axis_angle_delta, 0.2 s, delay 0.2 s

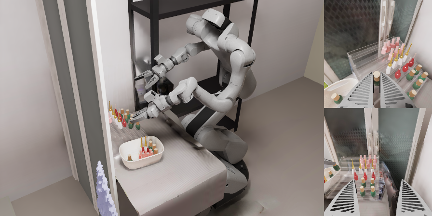R 344 -264 223, 94 -2 -35, -3 -100 -2, 119. L 558 3 190, 62 -53 -58, -64 -77 2, 16. Camera 1243 1311 1272, -46 -69 -56, -83 56 0

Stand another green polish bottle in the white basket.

left position: 6.8 7.7 -1.0; rotation: 0.61 0.46 -0.64 6.4; gripper: 0.1
